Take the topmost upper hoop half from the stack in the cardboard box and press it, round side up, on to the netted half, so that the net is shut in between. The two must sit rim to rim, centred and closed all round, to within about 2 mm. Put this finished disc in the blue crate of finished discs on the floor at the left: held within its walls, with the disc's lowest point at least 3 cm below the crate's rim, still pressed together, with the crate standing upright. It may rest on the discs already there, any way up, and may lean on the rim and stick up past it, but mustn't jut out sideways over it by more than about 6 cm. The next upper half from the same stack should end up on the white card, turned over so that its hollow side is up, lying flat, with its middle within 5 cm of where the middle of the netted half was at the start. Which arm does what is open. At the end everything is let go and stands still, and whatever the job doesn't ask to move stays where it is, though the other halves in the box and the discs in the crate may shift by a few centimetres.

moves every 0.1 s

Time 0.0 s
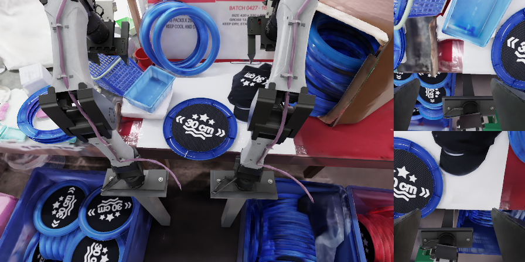C558 R548613383502587549600500496087 L431614389503589545600500494087

R518503506502492492500
R535506511503485484500
R549507513503478477500
R553507511502474474500
R556505509500472471500
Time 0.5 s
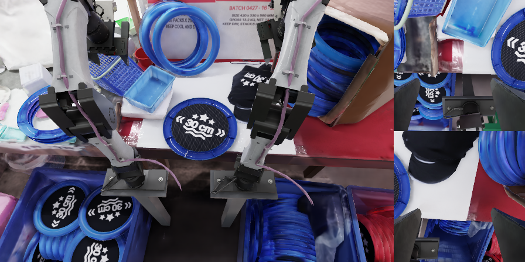C558 R563615388510584554597480513087 L431614389503589545600500494087

R556504507499472470500
R555502505497472469500
R555502502495473469500
R554500500494473468500
R554499499493474468500
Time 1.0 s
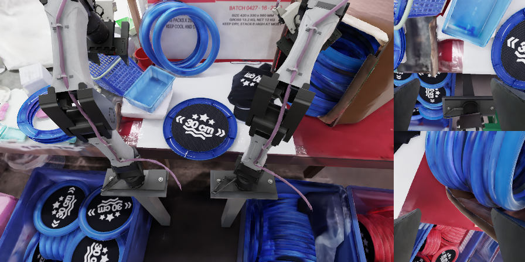C558 R587617389524579556575448541087 L431614389503589545600500494087

R535498498494480477500
R517497497495487486500
R504496499498492493500
R502497499500496496500
R502497499500498497500
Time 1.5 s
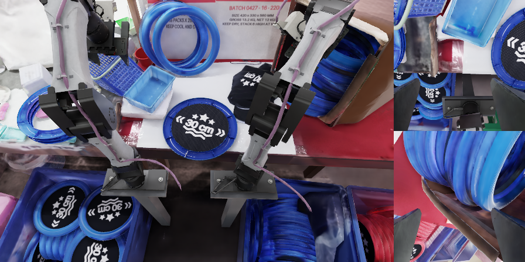C558 R593617389528579555560441554087 L431614389503589545600500494087

R502497499
R501496498
R501496498
R500497498
R500497499
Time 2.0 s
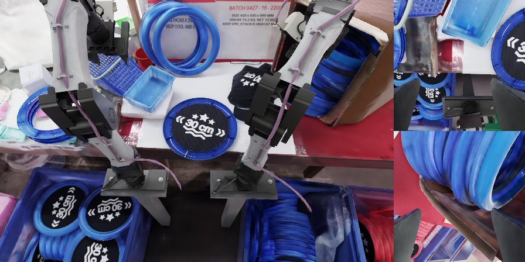C558 R594617389528578555559440554087 L431614389503589545600500494087

R500498499
hold
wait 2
R508505505
R516509510
R521515514499500502500
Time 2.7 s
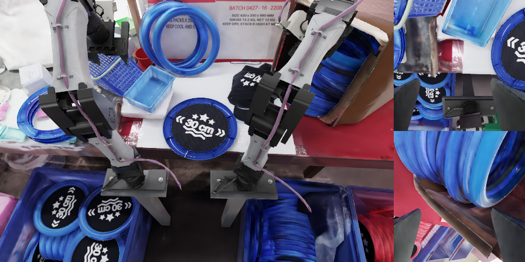C558 R597616389531576557558438552087 L431614389503589545600500494087

R523522518497499504500
R523522521497498504500
R523515523500497502500
R521509523501497501500
R518507521501496502500
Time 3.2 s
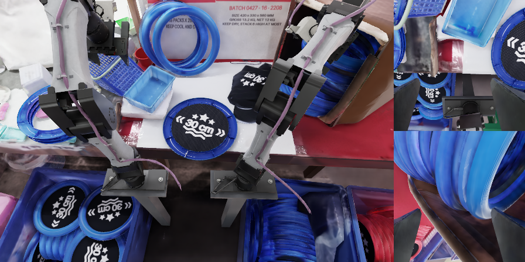C558 R607624394530580552561442554087 L431614389503589545600500494087

R515507519501496502500
R509504516502497502500
R505505515502497501500
R503506514502497501500
R502509514501497502500
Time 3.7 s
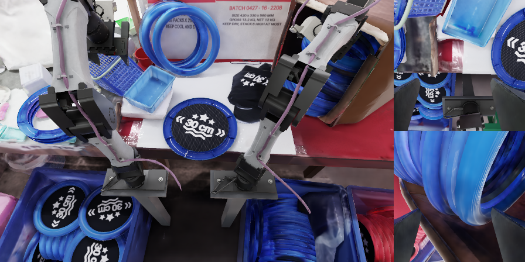C558 R611625396530579554560440553087 L431614389503589545600500494087

R500514513500497503500
R500517513500497503500
R499518512499497503500
R497520510498498504500
R497518509498498504500
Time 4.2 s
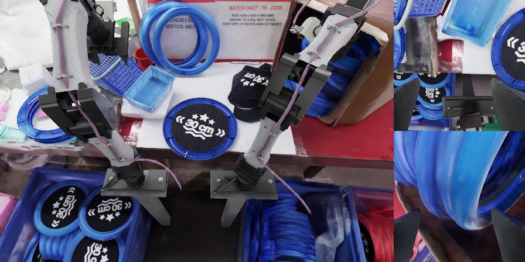C558 R612627398531578555559439553087 L431614389503589545600500494087

R497516508498498504500
R497514507499498504500
R497514507499498504500
R497514507499498504500
R496513508499498504500
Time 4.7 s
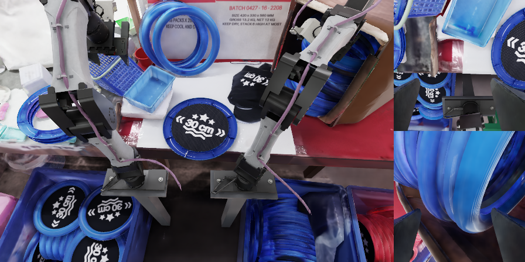C558 R612628398530578555560440553087 L431614389503589545600500494087

R497511507499498503500
R498507504
R498503503
R498500502
hold
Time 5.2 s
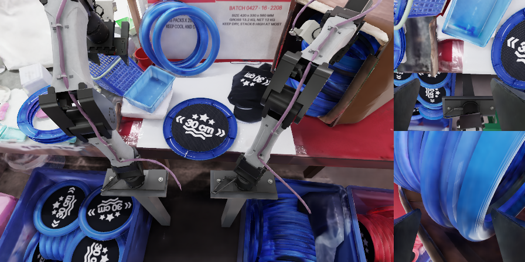C558 R612630399528579555560442554087 L431614389503589545600500494087

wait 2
R496503501
R493505500
R490504496
R490498492
R488493487
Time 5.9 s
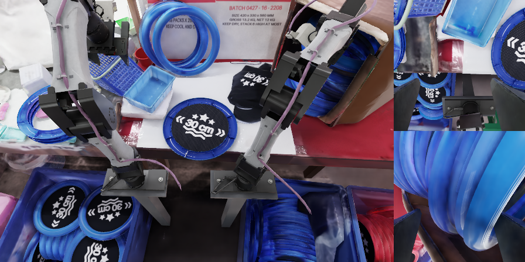C558 R610633400526580555560442555087 L431614389503589545600500494087

R486492484
R486491485
R487491485
R491491488
R494492490
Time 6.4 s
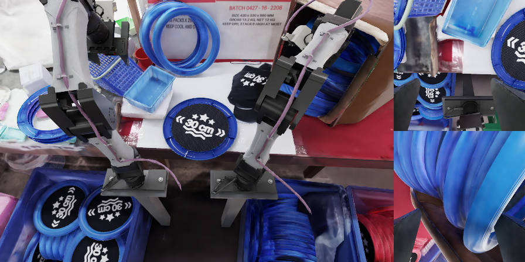C558 R606633397526579555560442555087 L431614389503589545600500494087

R499488494
R503484497
R506480500500502499485
R510476505501502498485
R511479505501502498473
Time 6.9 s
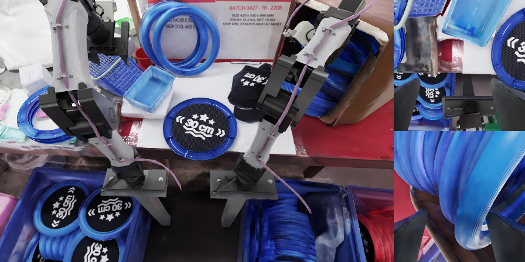C558 R606630398525580554561444556069 L431614389503589545600500494087

R510482503501502498481
R508485500501502498480
R507487499502501498489
R506489498501502498494
R505490498
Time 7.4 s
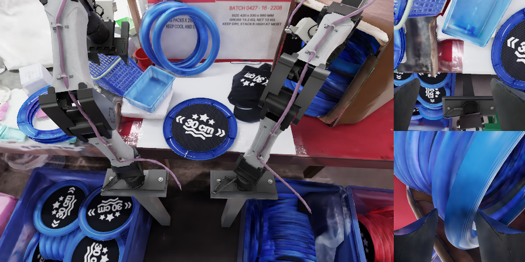C558 R607628399525580554561443556045 L431614389503589545600500494087

R505490498
R505490497
R504491498501501498483
R503494498501501498483
R502497498500501499462
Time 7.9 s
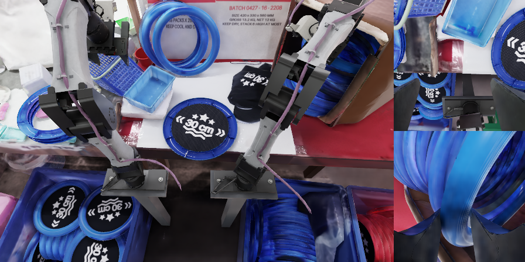C558 R607626399526580555560443555034 L431614389503589545600500494087

R502497498500501499467
R502497498500501499467
R502497498500501499467
R502497499
R499494499
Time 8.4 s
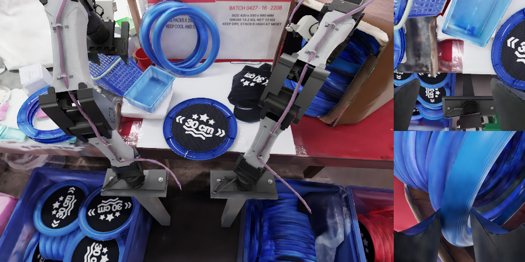C558 R608626399527580554560443555034 L431614389503589545600500494087

R495490499502500499490
R492487499
R488485499503500498490
R490484499503500498490
R491485500503499498490
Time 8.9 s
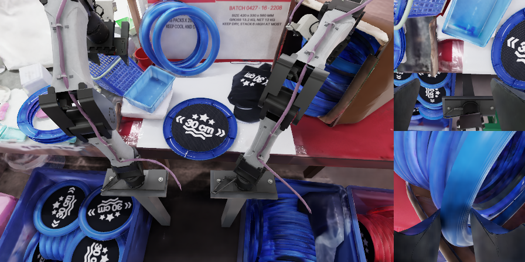C558 R607625397528580553562443554034 L431614389503589545600500494087

R492487500503499498490
R492488501503499498490
R492488501503498498490
R492488501503498498490
R494490501503498498490
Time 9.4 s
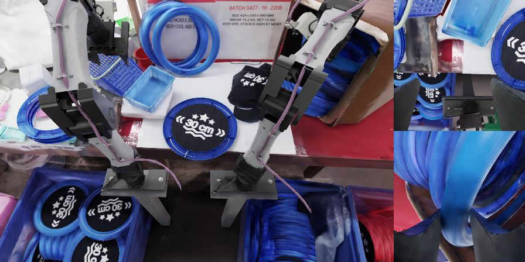C558 R606623397529579554561441554034 L431614389503589545600500494087

R496495501
R498500501
R499503502
R500505501
R500504501
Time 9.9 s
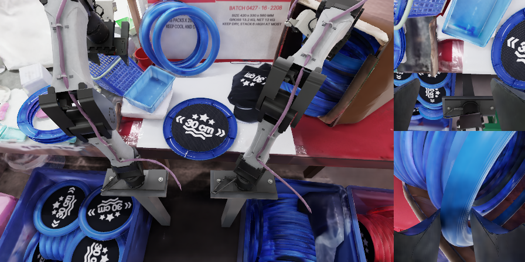C558 R605621398529577556560439553034 L431614389503589545600500494087

R499505500
R499505500
R499504500
hold
hold
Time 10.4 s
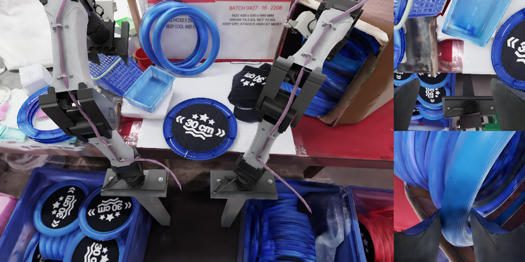C558 R605622397529578555560440553034 L431614389503589545600500494087

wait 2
R488502500505500501490
R477503500511499502490
R465502495513499503490
R461497492513500504490
R457496486510501505490
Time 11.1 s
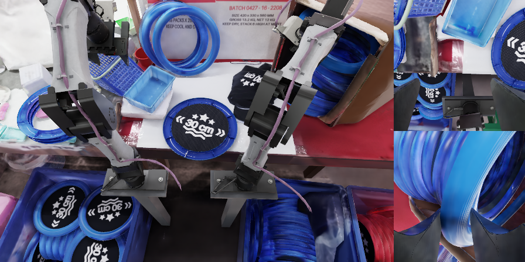C558 R595623397528570566557433547034 L431614389503589545600500494087

R456498483506502505490
R455499477503503504490
R456498473502504502490
R456499466501504501490
R454501462500502500490
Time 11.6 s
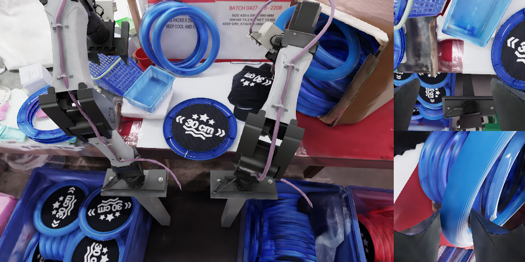C558 R572621388523566571557431545034 L431614389503589545600500494087

R454503460500501500490
R456503459499502499490
R459504458499504499490
R462504459500505498490
R465509460500504497490
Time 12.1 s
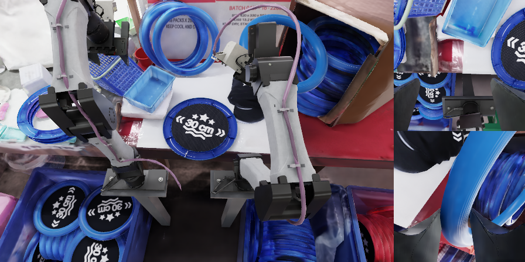C558 R546622372513567573550432553034 L431614389503589545600500494087

R468514462499503496490
R472522465499501493490
R474526469500498492490
R474530474500496491490
R472529477502494492490
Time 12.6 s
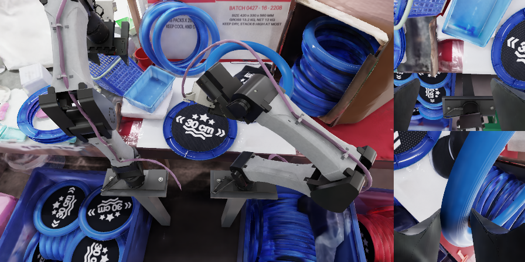C558 R526635357501572569528434569034 L431614389503589545600500494087

R469530479502492492490
R466531480501490492490
R464532482501488492490
R462532483500486492490
R465534487500486492490
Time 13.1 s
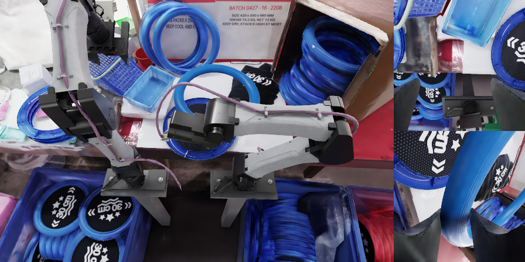C558 R507650348490577563502436577034 L431614389503589545600500494087

R471537488499486491490
R484543492498489492490
R493546496498491493490
R501548499498493493490
R504550500498493492490
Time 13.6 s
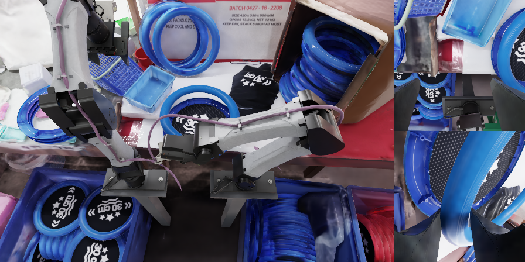C558 R499670344482580557489441580034 L431614389503589545600500494087

R506532501499496492490
R508515503500498493490
R505502504502500496490
R504500505503501497490
R505500506503501497490
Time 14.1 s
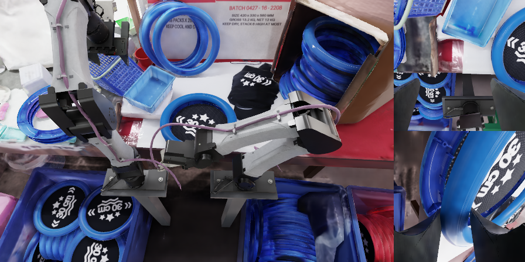C558 R499676343483583554483444581034 L431614389503589545600500494087

R505500506503502497490
R504499505503502497490
R503499505503502498490
R502498504503501499490
R502498503
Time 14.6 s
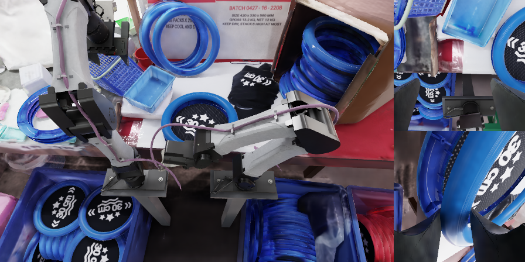C558 R500676344485582555483443580034 L431614389503589545600500494087

R501498502
hold
hold
hold
hold
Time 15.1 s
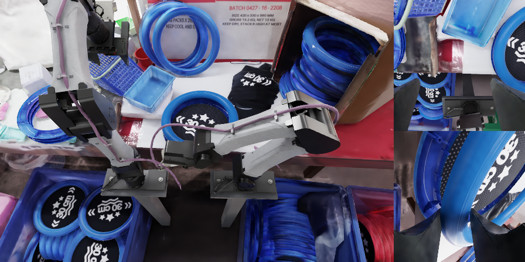C558 R500675345485581556483442580034 L431614389503589545600500494087

R502502497499499501490 L512512511495510501471
R503504494498498502490 L524523523490519501471
R503506493498498502490 L535534531486527502484
R501506492 L538537531486531503500
R500508493 L542534526488532503500
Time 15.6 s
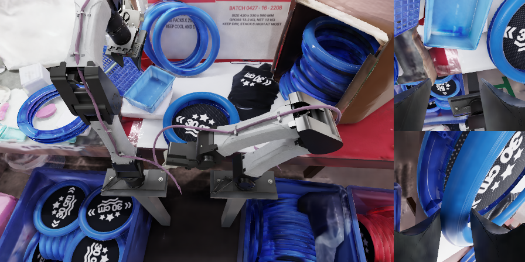C558 R502677344485581556482442579034 L442627398510596527595499469059

R499508494 L544532523489533502500
R497508495 L546534520489533501500
R496508496 L547536517489532500500
R496508496 L549538512489532500500
R498508496 L550538508489531500500
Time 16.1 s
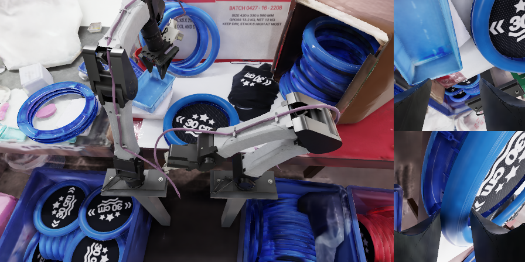C558 R502679344484581556482442580034 L461643404511599504575494434059

R497507497 L550539504489531499500
R497507497 L550540501489530499500
R498506497 L549540497489530499500
R498506497 L549541493488530499500
R498505497 L543541491489527498500
